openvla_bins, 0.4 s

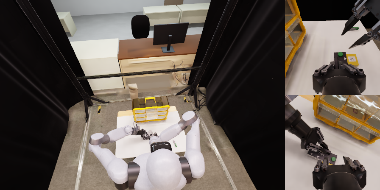R 108 427 1279, 3 10 99, 85 -53 3, 48. L 79 452 1355, 78 33 53, 11 77 -63, 13. Camera 1383, -3 -63 -78

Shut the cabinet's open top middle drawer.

129 105 119 158 117 79 103 128 128 128 128 128 128 4
